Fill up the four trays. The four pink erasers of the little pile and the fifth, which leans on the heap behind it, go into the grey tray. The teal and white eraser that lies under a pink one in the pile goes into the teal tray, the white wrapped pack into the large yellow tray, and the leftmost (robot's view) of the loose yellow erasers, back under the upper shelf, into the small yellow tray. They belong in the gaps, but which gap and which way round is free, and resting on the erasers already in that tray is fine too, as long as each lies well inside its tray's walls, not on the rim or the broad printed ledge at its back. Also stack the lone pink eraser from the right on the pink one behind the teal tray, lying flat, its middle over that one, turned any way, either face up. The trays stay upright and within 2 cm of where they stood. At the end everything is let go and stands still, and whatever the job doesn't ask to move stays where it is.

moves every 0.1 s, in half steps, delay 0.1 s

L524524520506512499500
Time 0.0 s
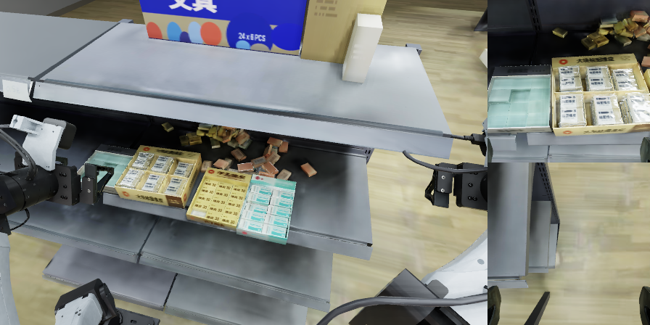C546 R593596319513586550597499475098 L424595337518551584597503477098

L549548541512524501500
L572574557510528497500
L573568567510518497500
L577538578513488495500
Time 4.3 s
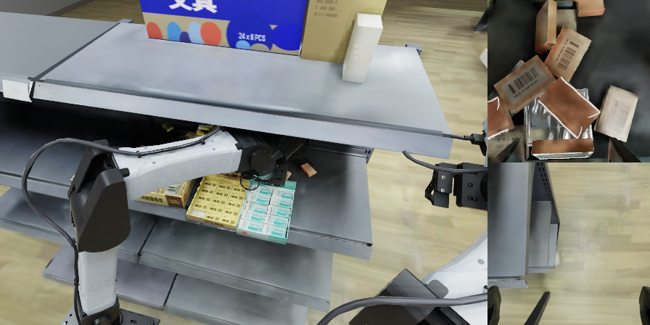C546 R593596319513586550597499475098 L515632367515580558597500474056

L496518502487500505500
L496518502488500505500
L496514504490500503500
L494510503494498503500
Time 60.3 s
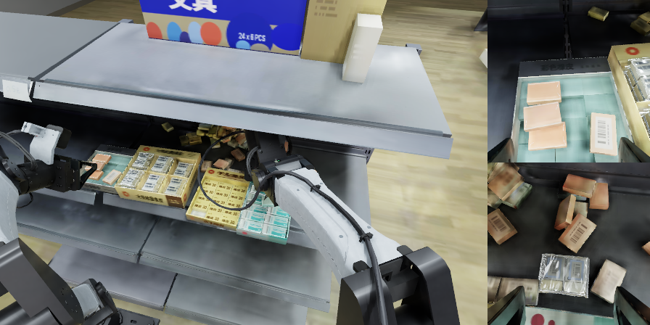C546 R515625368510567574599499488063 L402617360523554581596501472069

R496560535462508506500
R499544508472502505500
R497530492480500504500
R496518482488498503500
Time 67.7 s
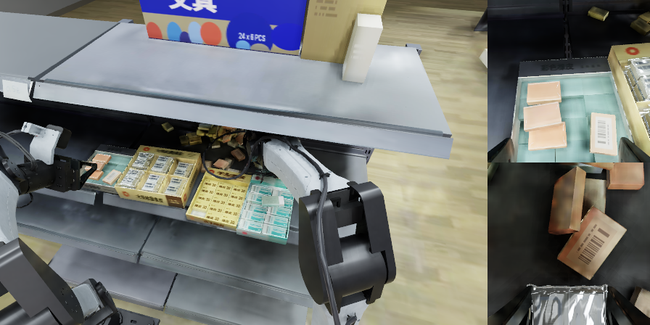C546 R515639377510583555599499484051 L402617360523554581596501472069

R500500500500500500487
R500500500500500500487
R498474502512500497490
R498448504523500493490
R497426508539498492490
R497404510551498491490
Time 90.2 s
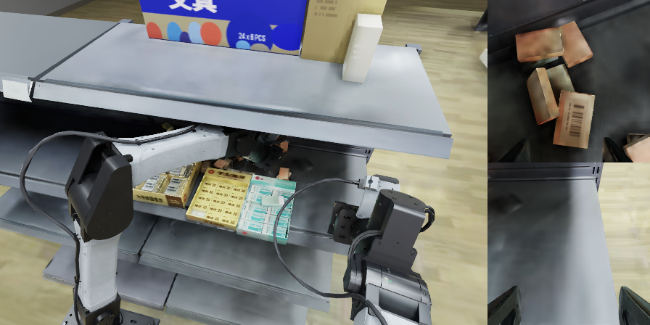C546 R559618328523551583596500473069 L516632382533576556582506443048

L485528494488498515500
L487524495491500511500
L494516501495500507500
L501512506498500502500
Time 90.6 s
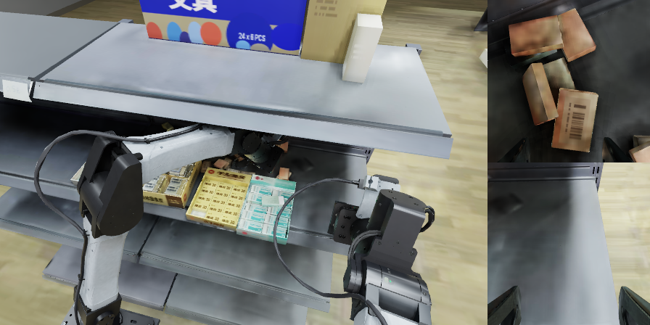C546 R559618328523551583596500473069 L516635382529580553582508443048

L505512510
L503510508
L503512508
L501514506
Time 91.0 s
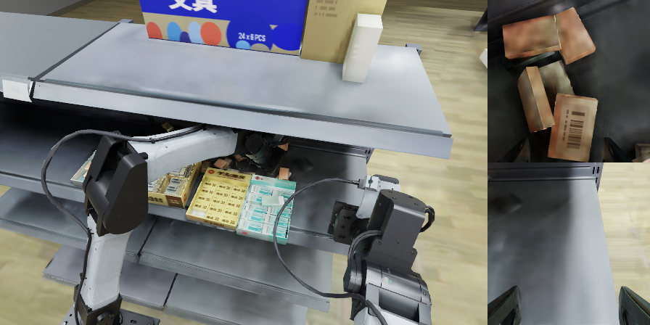C546 R559618328523551583596500473069 L517636383529580553582508443048

L501516506
L500510504
L500506500
L498504498
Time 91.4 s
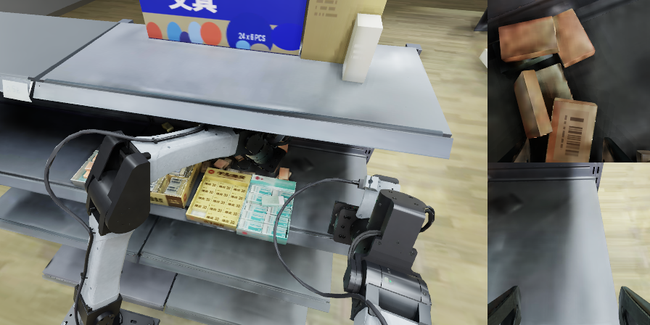C546 R559618328523551583596500473069 L518637383529580553582508443048

L498504498
L498504498
L498504498
L498504498
L498504498
L498504498
L498504498
L498504498
L498504498
L498504498
L498504498
L498504498
L498504498
L498504498
L498504498
L498504498
L498504498
L498504498
L498504498
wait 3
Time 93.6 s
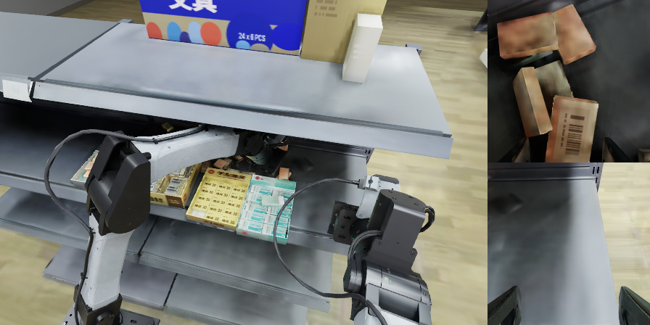C546 R559618328523551583596500473070 L518638383528580553582508443048

hold
L500498500500500500463
L500498500500500500463
L500498500500500500480
L500498502500500500488
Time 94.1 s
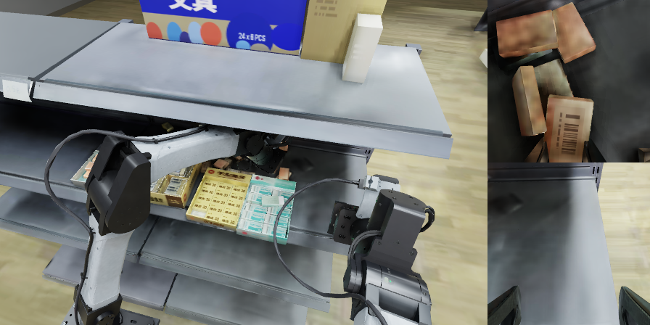C546 R559618328523551583596500473070 L518638383528580552582508443024

L500498502500500500488
L500496502502500500488
L502474496507500491490
L501450490514500484490
L503426494521502472490
L506402499528504461490
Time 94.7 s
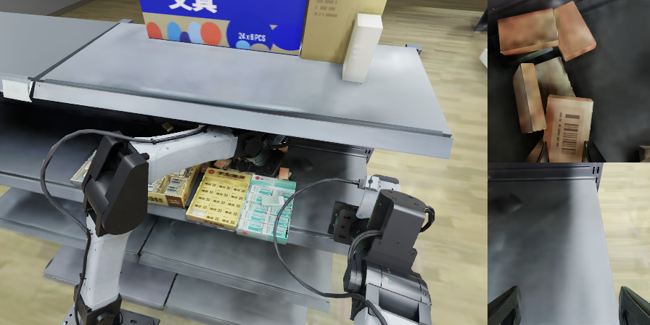C546 R559618328523551583596500473070 L517638382529579554582508444024

L497380508537504452490
L485368514545504447490
L449380508543504455490
L410392508542502463490
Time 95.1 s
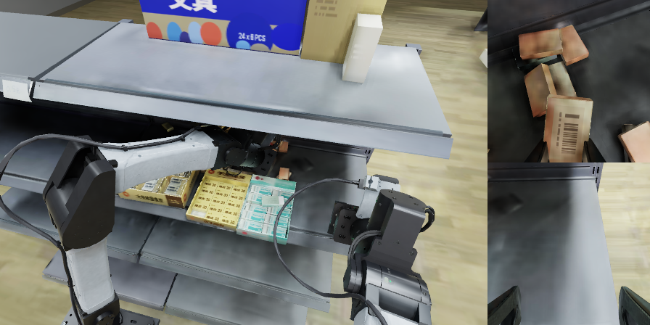C546 R559618328523551583596500473070 L514630379541567562582502443023

L378402503543500469490
L363406499545500471490
L356416491541502473490
L356424487538504478490
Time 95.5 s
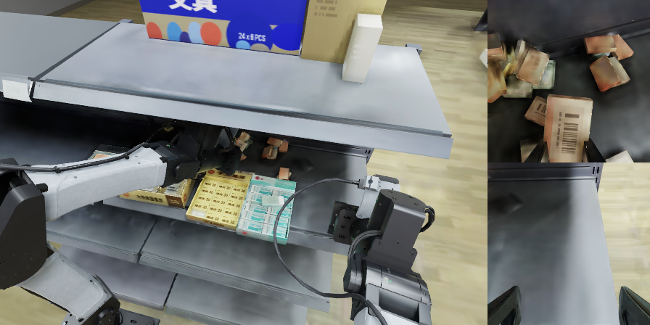C546 R559618328523551583596500473070 L491624378544553572585501448023

L357448479527508485490
L358468471515510492490
L362474470510512497490
L366476468506514499490
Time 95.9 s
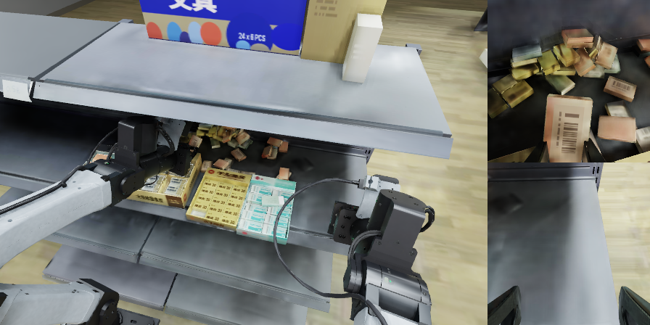C546 R559618328523551583596500473070 L462619377542544580589499454023

L370488468498516500490
L374504467492516503490
L382518464479516508490
L390516466473514513490
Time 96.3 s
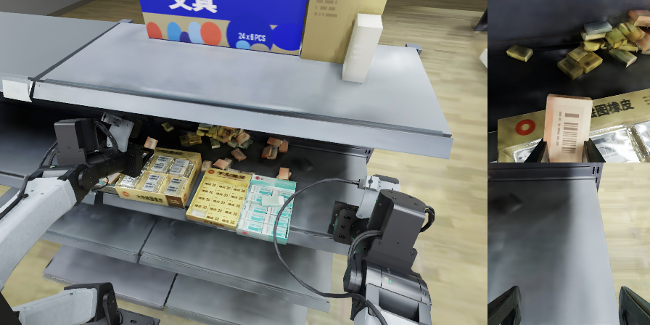C546 R559618328523551583596500473070 L437620375537546580591498459023

L408526468458510523490
L422546462443506532490
L451552471441504532490
L461552476443500532490
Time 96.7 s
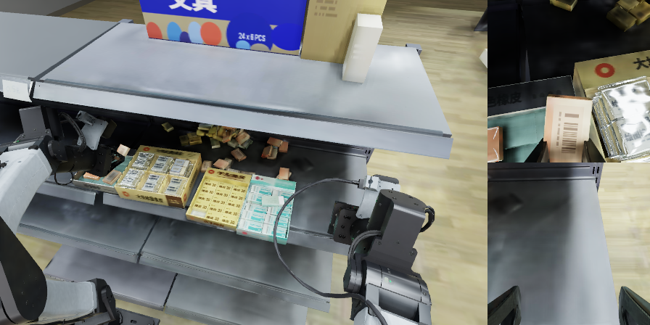C546 R559618328523551583596500473070 L416625373529569567592498462023

L485538488462502522490
L500520502479506512490
L504502504492506505490
L504494502
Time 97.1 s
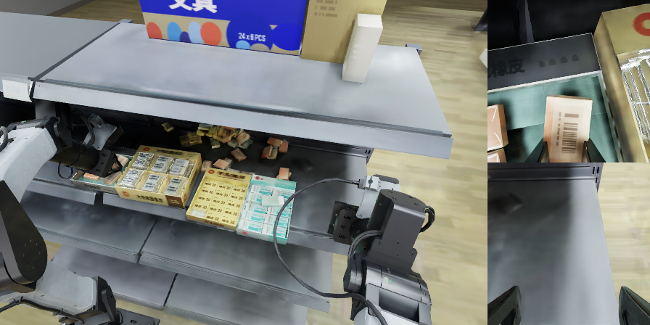C546 R559618328523551583596500473070 L413632372521583551592500462023

L504490500
L504490500
L504490500
L504490500
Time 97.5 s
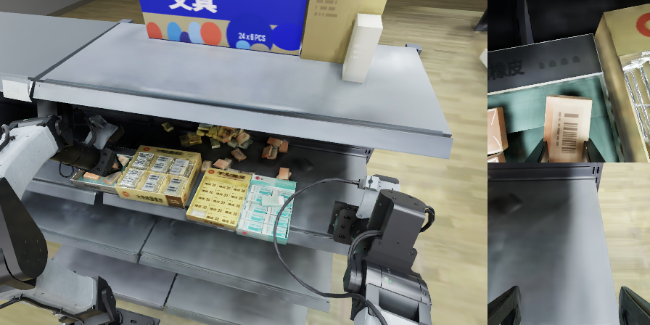C546 R559618328523551583596500473070 L413633373521584550592500462023

L504490500
L502492502
L502492504
L502494504
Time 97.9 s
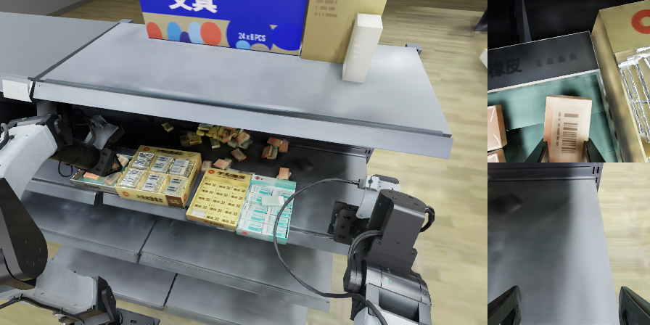C546 R559618328523551583596500473070 L413632372521584549592500461023

L502494504
L502496502
L502496502
L502496502
L502496502
hold
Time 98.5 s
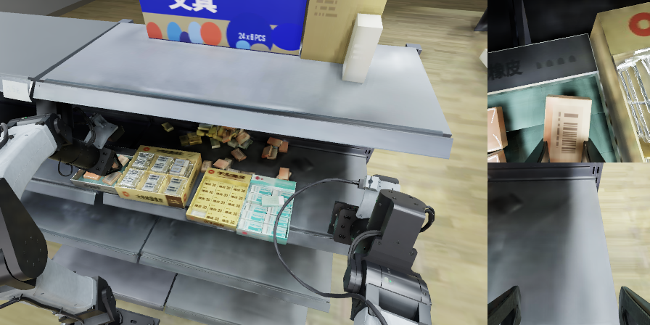C546 R559618328523551583596500473070 L413632372521584550592500460023

hold
hold
L498498502502500500514
L498498502502500500510
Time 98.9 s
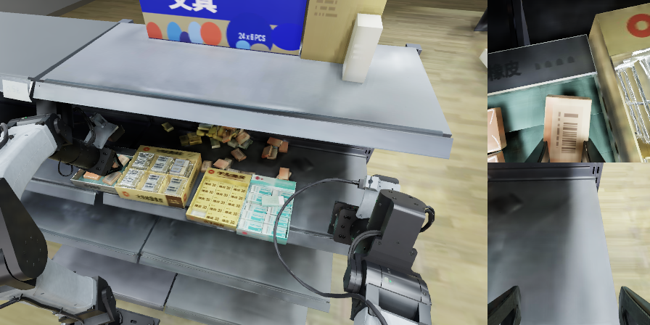C546 R559618328523551583596500473070 L414632372522584550592500460024

L498498502502500502506
hold
hold
hold
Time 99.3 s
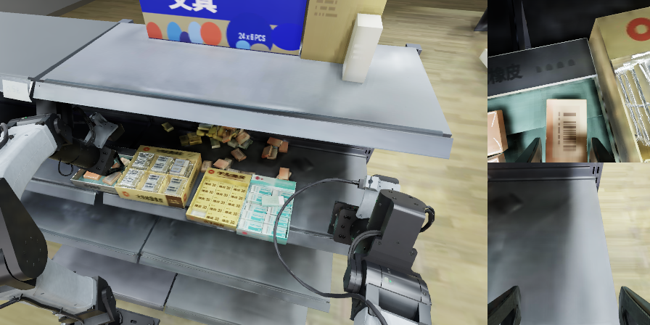C546 R559618328523551583596500473070 L414631373522584550592500460032

hold
L502472500517498492500
L504442504534498482500
L516420516556500476500
L523414530569500472500
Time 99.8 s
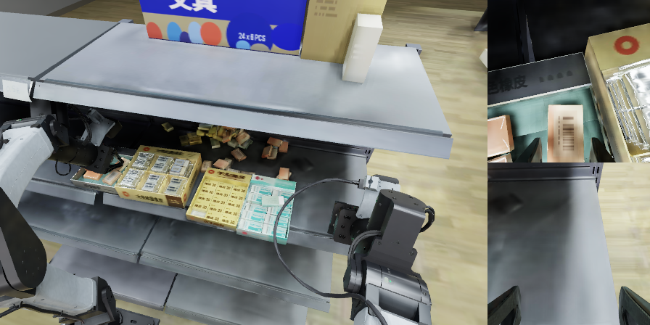C546 R559618328523551583596500473070 L414626373524577559591502460032

L516428553568476475500
L501436570564450475500
L496448591554426478500
L495456603546410479500
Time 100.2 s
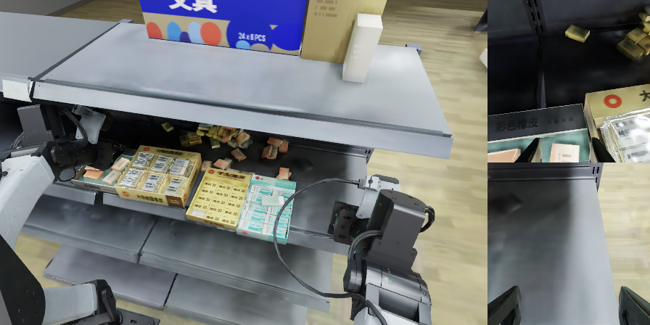C546 R559618328523551583596500473070 L418618378523553582595504471032

L497464605537402484500
L493478599527394487500
L498500591515394490500
L503500586512394497500
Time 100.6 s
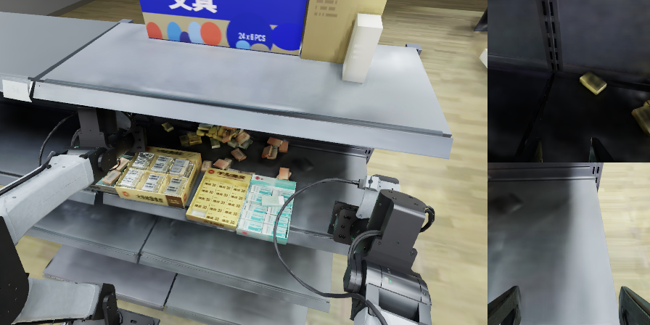C546 R559618328523551583596500473070 L428617394495543590600502504032

L507506582514398499500
L512522573514404501500
L510556557504420500500
L511580545496436498500
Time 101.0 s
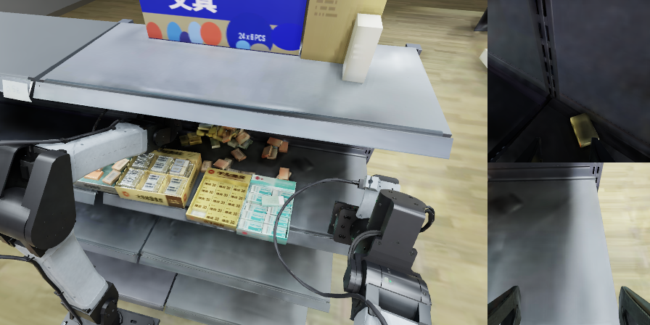C546 R559618328523551583596500473070 L436617409464540585592500539032

L507582529485456494500
L507578523479474488500
L496554504481484490500
L491538493485488496500
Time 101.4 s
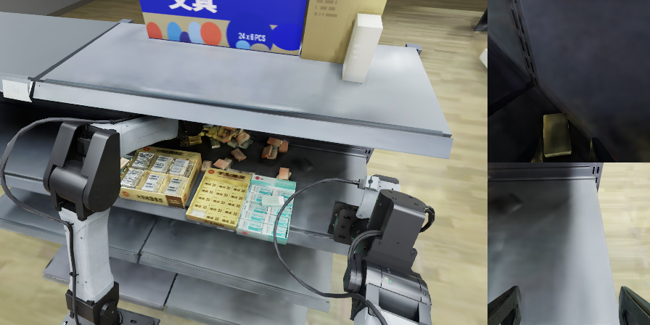C546 R559618328523551583596500473070 L442627419450546573582498558032

L489534487488490499500
L489532491490492503500
L489528495492494503500
L490528497494494505500
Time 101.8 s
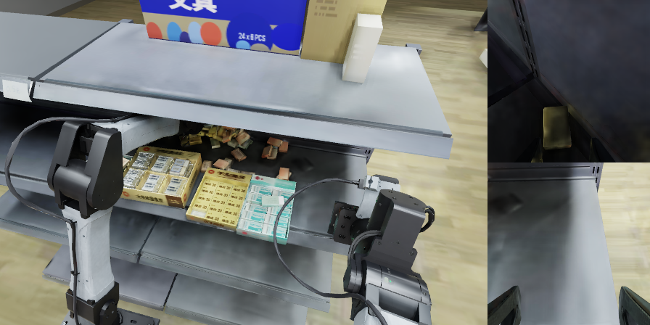C546 R559618328523551583596500473070 L442629418449549571580498559032

L492524497494494505500
L494514499498496504500
L494502499
L494494499
